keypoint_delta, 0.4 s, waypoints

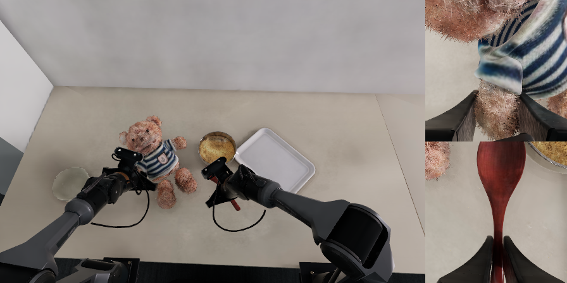R 31 788 262, -14 97 22, 81 -1 59, 9. L -243 754 306, 8 85 51, 95 9 -30, 33. Camera 868, -1 87 49, 100 1 0

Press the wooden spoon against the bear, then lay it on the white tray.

R494469498500498507486499498 L498486498471494512533501492
